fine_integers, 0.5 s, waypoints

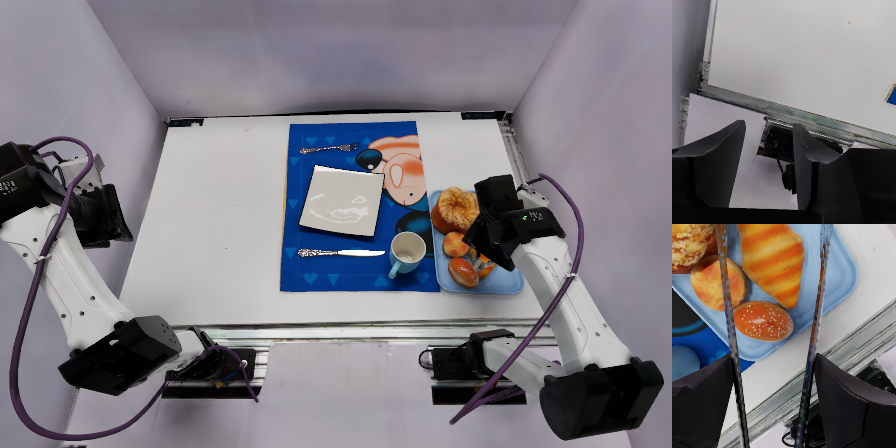R 215 -323 167, 35 -36 -86, -65 -76 5, 62. L 198 435 287, 40 11 -91, 27 -96 1, 39. Camera -110 -1 898, 48 2 -88, 0 -100 -2
21531,-32269,16707,26629,-9713,6937,6208,19825,43531,28744,-29928,-4072,-6508,3870

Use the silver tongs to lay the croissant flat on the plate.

21595,-32245,13304,26629,-9758,7043,6198,19825,43531,28743,-29888,-4020,-6542,3962
